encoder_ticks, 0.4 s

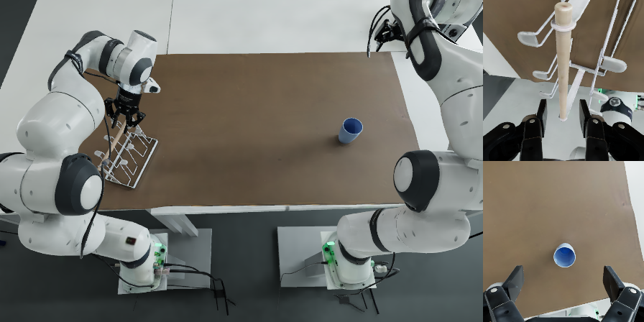R joints -2 -8 -7 -94 0 91 11, 525 -477 397, 9 1 -100, -31 -95 -4, 88. L joints -17 -7 1 -119 22 80 -2, 381 437 214, -44 46 -77, -30 -89 -36, 38. Camera -149 -3 1074, 41 1 -91, -1 -100 -1
2025,1958,1968,982,2049,3086,2172,88,1857,1972,2063,690,2294,2960,2022,38

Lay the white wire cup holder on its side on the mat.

2025,1958,1968,982,2049,3086,2172,88,1865,1942,2078,606,2305,3017,2018,38
